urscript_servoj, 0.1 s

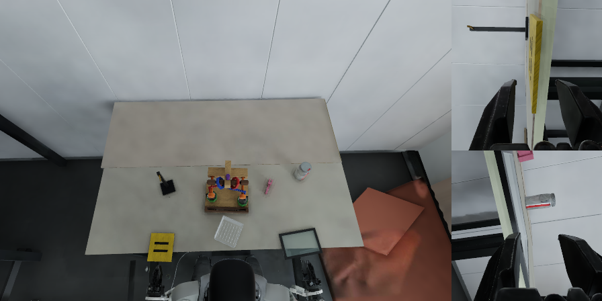R joints 32 -53 13 31 -56 -34 -81, 105 -315 24, 98 18 3, 0 -13 99, 32. L joints 44 28 12 22 76 -30 72, 69 289 2, 100 0 -1, -1 0 -100, 32. Camera 78 22 1104, 44 1 -90, 3 -100 1
servoj([0.5608, -0.9279, 0.2222, 0.5460, -0.9799, -0.5929, -1.4152]) # right
rq_move(156) # right
servoj([0.7711, 0.4882, 0.2119, 0.3814, 1.3208, -0.5282, 1.2541]) # left
rq_move(157) # left

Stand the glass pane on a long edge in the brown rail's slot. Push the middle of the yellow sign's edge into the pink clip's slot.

servoj([0.5265, -0.8858, 0.2357, 0.6262, -1.0501, -0.5503, -1.4433]) # right
rq_move(155) # right
servoj([0.7724, 0.4882, 0.2116, 0.3814, 1.3204, -0.5281, 1.2541]) # left
rq_move(155) # left
